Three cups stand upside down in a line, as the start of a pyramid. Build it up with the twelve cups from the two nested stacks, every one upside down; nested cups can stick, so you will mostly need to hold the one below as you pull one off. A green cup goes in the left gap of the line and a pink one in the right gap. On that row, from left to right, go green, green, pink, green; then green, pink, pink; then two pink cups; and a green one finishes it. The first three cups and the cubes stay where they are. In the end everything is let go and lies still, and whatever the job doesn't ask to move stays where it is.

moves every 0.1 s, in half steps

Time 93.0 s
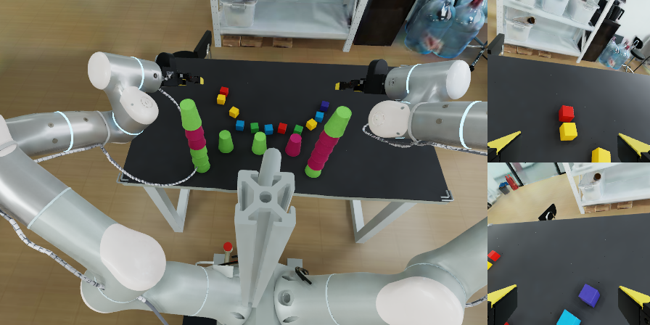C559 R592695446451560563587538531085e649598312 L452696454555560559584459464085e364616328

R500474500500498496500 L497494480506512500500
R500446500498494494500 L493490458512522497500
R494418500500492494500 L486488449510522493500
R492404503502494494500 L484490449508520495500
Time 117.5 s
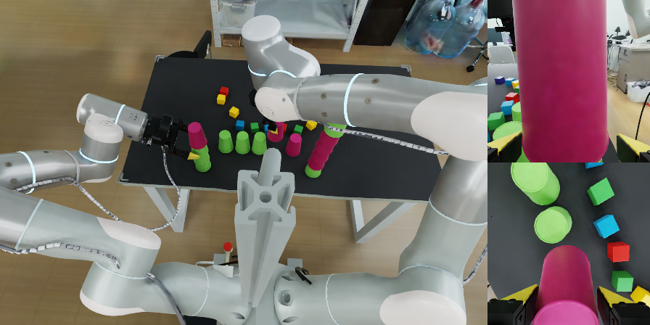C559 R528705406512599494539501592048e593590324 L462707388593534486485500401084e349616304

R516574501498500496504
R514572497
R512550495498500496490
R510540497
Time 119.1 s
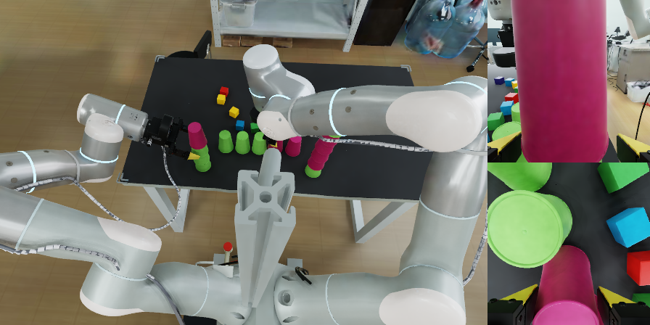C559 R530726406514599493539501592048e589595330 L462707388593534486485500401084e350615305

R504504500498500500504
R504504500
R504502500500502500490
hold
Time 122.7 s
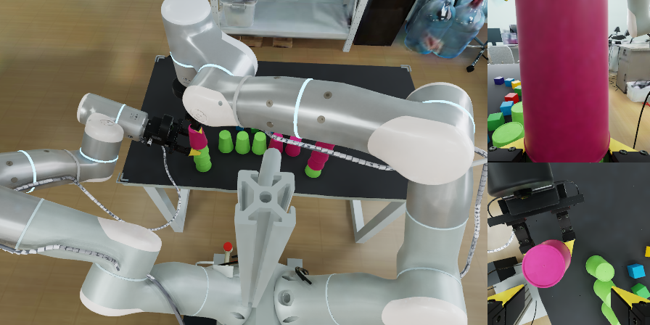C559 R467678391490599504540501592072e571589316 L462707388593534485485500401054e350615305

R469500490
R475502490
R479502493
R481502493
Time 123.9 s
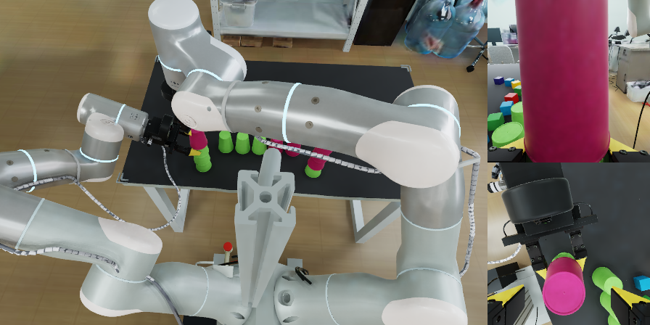C559 R460678389488599505539500592072e567590315 L462707388593534485485500401054e351614305

R498500496
R498502496
hold
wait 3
R500512500
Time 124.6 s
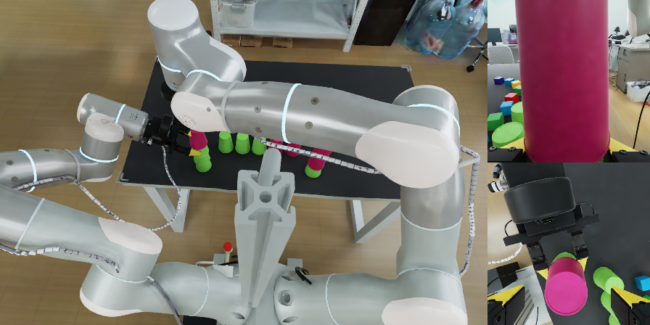C559 R460678389488599505539501592072e566590315 L462707388593534485485500401054e351614305

R500526498
R502548498
R506564498500502498500
R510552499
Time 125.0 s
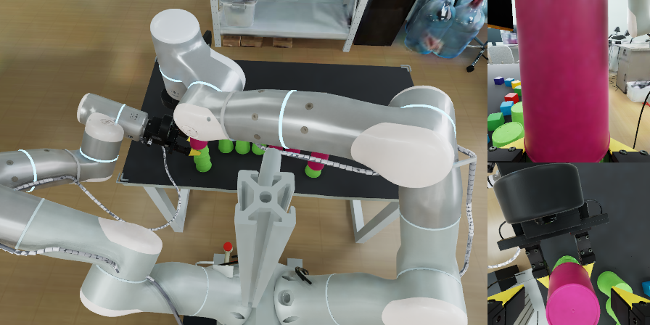C559 R459686388487599505539501592072e565591316 L462707388593534485485500401054e351614305

R512534501
R504510504500500500469
R504502506500500500469
R504500504500500500482
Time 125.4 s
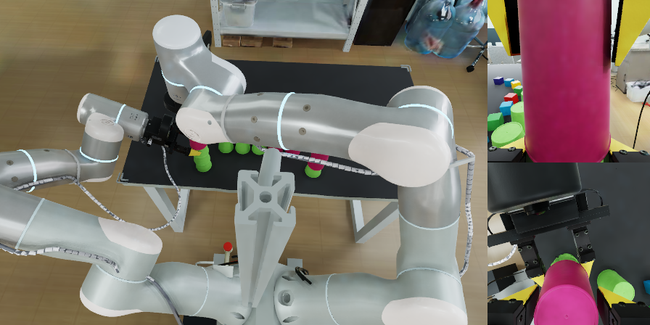C559 R460688388488599505540500592047e565592316 L462707388593534485484500401054e351614305

R502500500500500500494
R502490498500500500494
R502478500500500500494
R500442500500500500504
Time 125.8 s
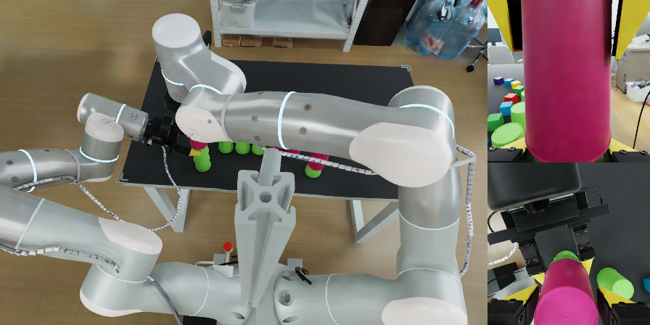C559 R461686388489599504540500592047e565591316 L462707388593534485484500401054e351614305

R496410500
R492428505
R492464505502500506500
R500496502
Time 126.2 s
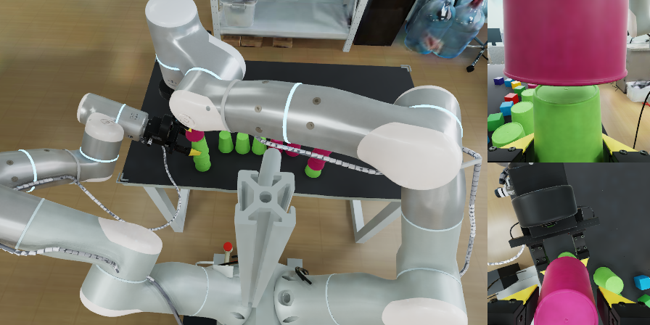C559 R459676388487599505540500592047e567590314 L462707388593534485485500401054e351614305

hold
hold
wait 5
R525498508 L500500500500500500514
R549498515500500498500 L500500500500500500507
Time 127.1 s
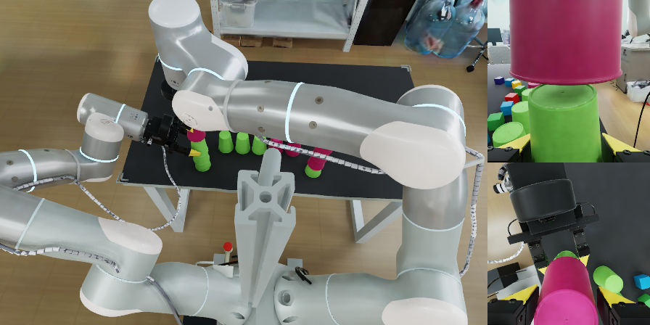C559 R462676389487599505539500592047e569589315 L462707388593534486485500401060e351614305

R570502523 L500500500500500500526
R574504525 L500500500500500500522
R568506521498500498500 L500500500500500500513
R568512521 L500516500
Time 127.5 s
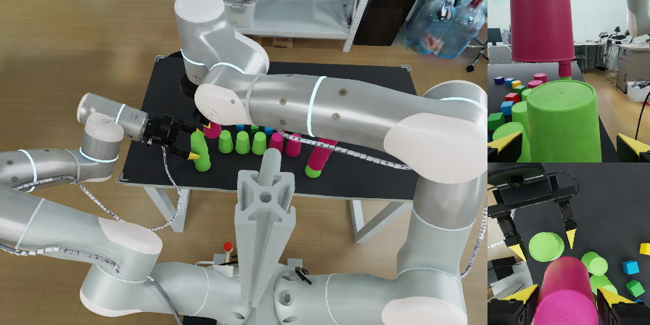C559 R474677393488599504539500592047e577587315 L462707388593534486485500401084e351614305

R572516521500502498500 L498530500
R568518519 L500532498
R568522519498502496500 L500544498
R570524519 L500556498
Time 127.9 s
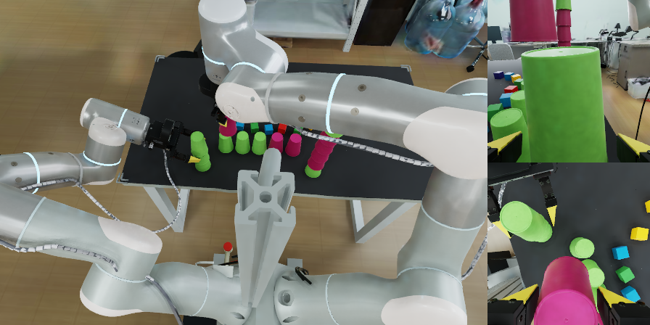C559 R487681397490599504539500592047e585586316 L462714388593535486485501401084e349619308

R564524520 L502556496
R566526519 L502532496
R568530519498500498500 L502510498
R563530516
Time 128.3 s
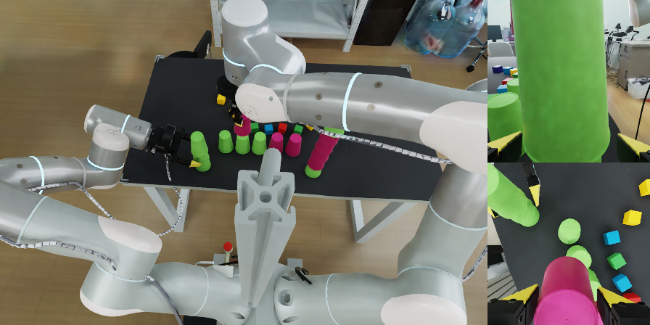C559 R499686400491599503539501592047e592585317 L461720388593534486485500401084e346624310

R564530520498502496500
R568530519
R561528518
R561534516
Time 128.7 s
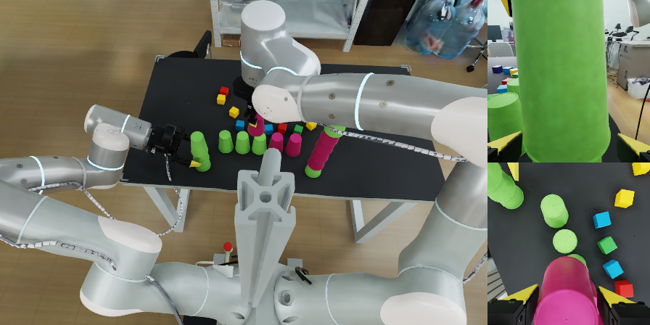C559 R510691404492600503539500592047e597586318 L461720388593534486485500401084e346624311

R555536514498500498500
R551536512
R537526509
R523524506
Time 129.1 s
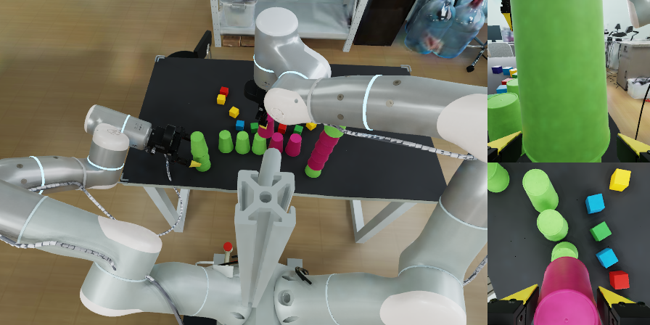C559 R518697406492600502539501592047e601587319 L462720388593534486485500401084e346624311

R512526503
R510526501
R510524499
R508520499
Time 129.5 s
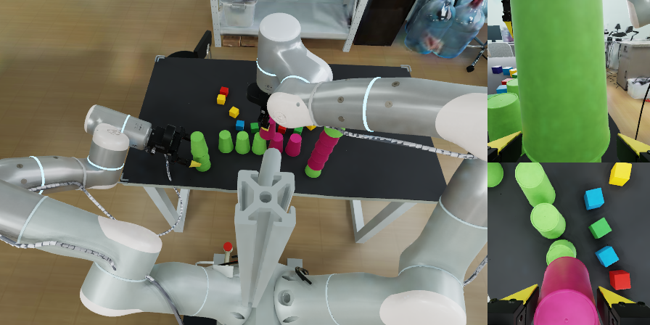C559 R520701407492600502539501592047e601587320 L462720388593534486485500401084e346624311

R506518500
R504516500
R504514500
R504514500
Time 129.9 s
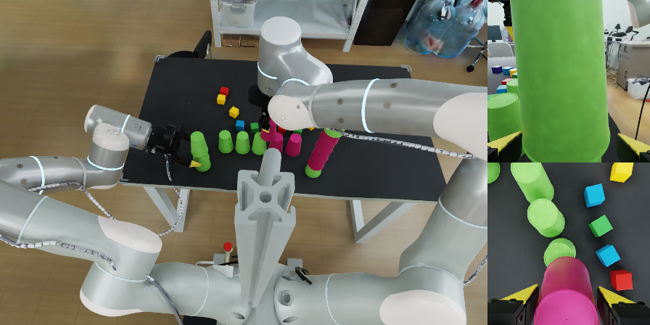C559 R521703407492600502539501592047e601588321 L462720388593534486485500401084e346624311

R504514502
R504510500
R502506500
hold
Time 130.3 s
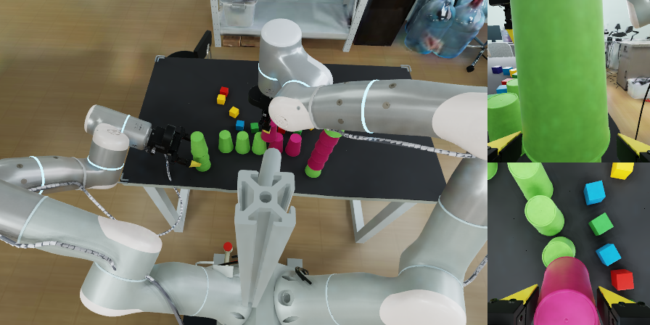C559 R521705407492600502539501592047e601588322 L462720388593534486485500401084e346624311

hold
hold
R498502500500500498518 L500500500500500500486
R498500500500500498518 L500500502502500500486
R498472500500500498511 L500500502502500500469
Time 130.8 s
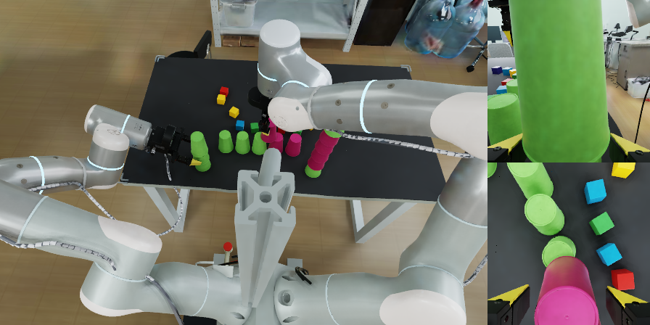C559 R522705407494600501539501592064e601588321 L462720388593534486485500401065e346624311

R500444500 L502502502500500500476
R480424501504500506500 L502500502500500500487
R464420499505500508500 L500500502500500500494
R445444486505500508508 L498500502500500500494
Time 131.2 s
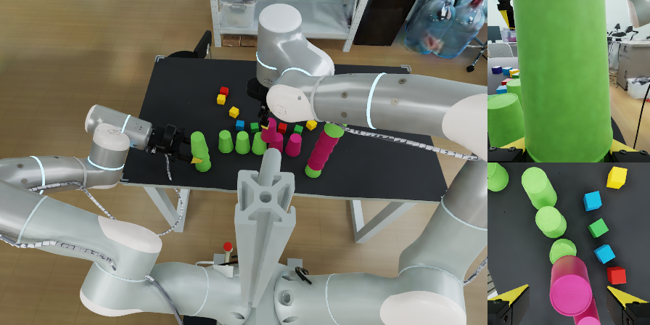C559 R518694406492600502540501592066e601586318 L462720388593534486485500401054e346624311

R427466483505500508508 L500500500500500500494
R428482477502498506505 L500500500500500500504
R426492475
R424494475502498504500
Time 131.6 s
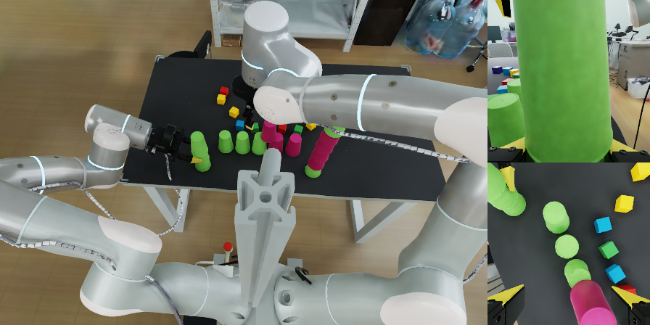C559 R505690403488599504540501592072e597586318 L462720388593534486485500401054e346624311

R424496477504498506500
R424498475504498506500
R424500473
R426500475502498504500
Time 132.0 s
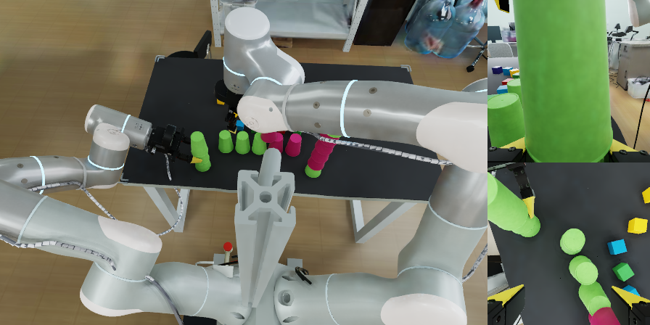C559 R491690399484599507540500592072e590586317 L462720388593534486485500401054e346624311

R424500475502498506500
R424502473502498506500
R426500475
R426500473502498504500
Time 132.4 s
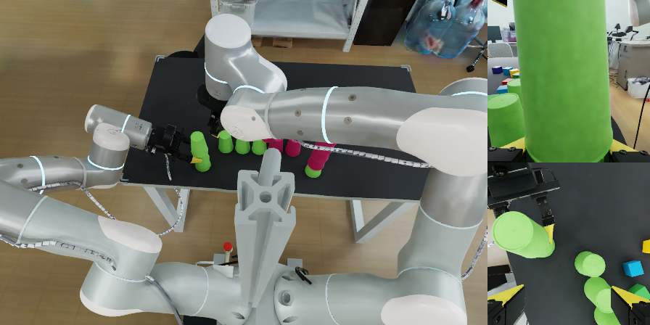C559 R478690395480598508540500592072e582587317 L462720388593534486485500401054e346624311

R428500477502498506500
R438502478
R453502481502498502500
R459500485
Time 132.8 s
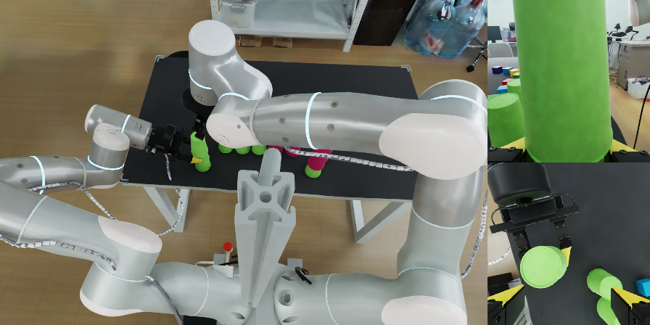C559 R467690392478597509539500592072e576588317 L462720388593534486485500401054e346624311

R467500486502500502500
R471500490
R477502490
R479500491
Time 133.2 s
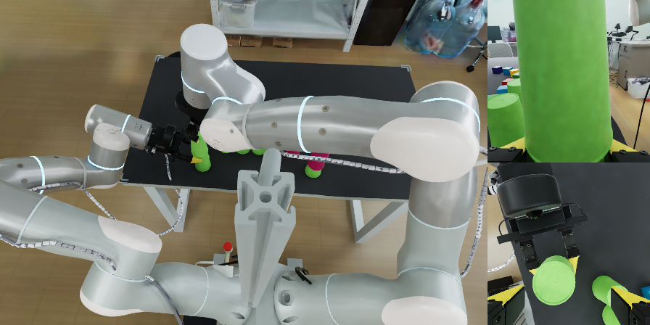C559 R463691391477597510540500592072e573589317 L462720388593534486485500401054e346624311

R481500491500498502500
R483500493
R485500493
R485500493
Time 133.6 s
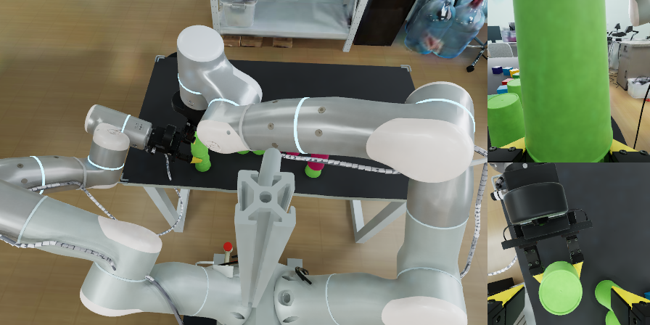C559 R461691390476597510539500592072e572589317 L462720388593534486485500401054e346624311

R487500493
R491500493
R496498494
R496498496
R496498496
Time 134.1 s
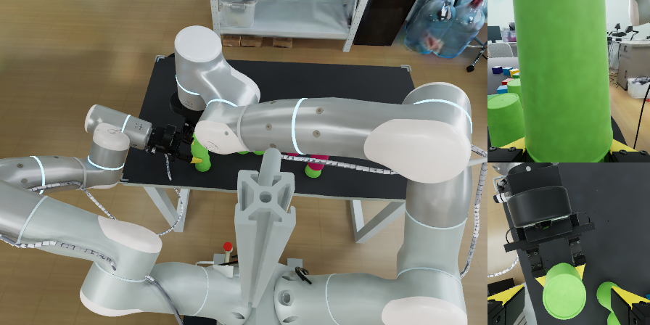C559 R460691390476597510539500592072e571590317 L462720388593534486485500401054e346624311

R498500496
hold
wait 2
R500514498
R500526498500500502500
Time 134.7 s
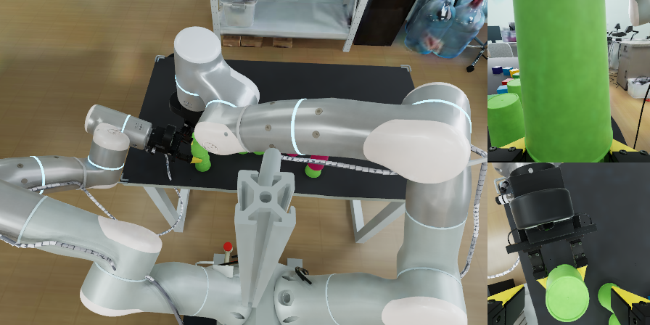C559 R459691389476596510539500592072e571590317 L462720388593534486485500401054e346624311

R502548498
R506566500
R508554501
R510534501
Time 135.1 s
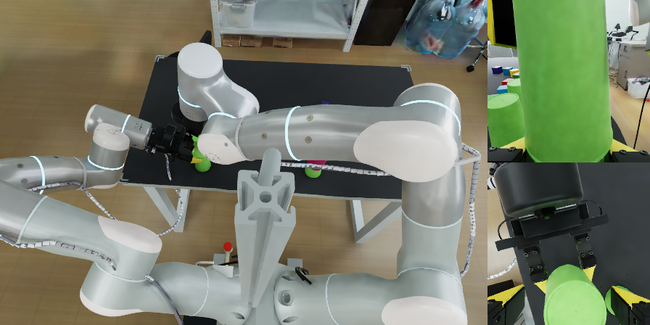C559 R458700388475596510539500592072e568591318 L462720388593534486485500401054e346624311

R504510506500502500469
R502502506500502500469
R502500506500500500482
R500500500500500500494
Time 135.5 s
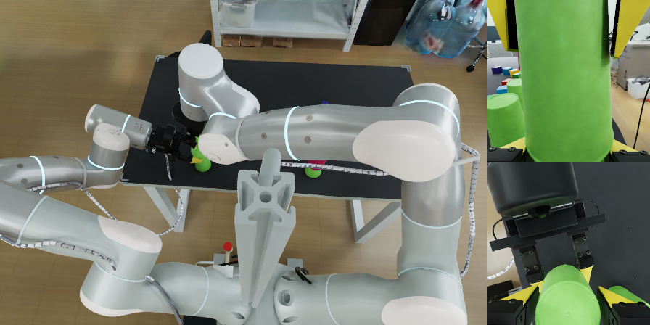C559 R459701389475596511539500592047e568591318 L462720388593534485485500401054e346624311

R500490500500500500494
R500478500500500500494
R500442502500500500504
R496408502
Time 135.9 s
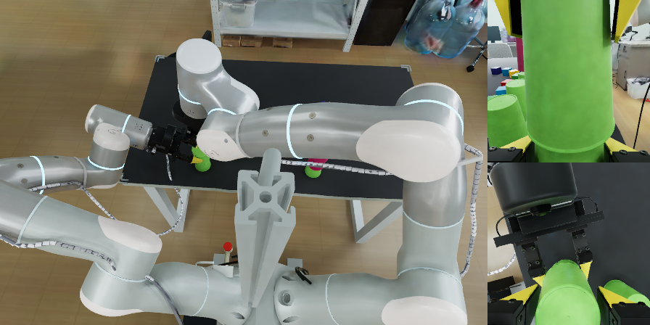C559 R460696388478597509540500592047e569591317 L462720388593534485484500401054e346624311

R490424505502500506500
R490460507502500506500
R500494502
hold
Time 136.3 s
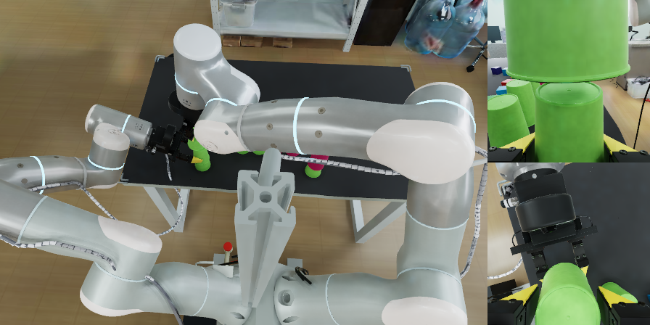C559 R459689389475596510540500592047e571589316 L462720388593534485484500401054e346624311

hold
R500498504
hold
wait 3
R525502510 L500500500500500500514
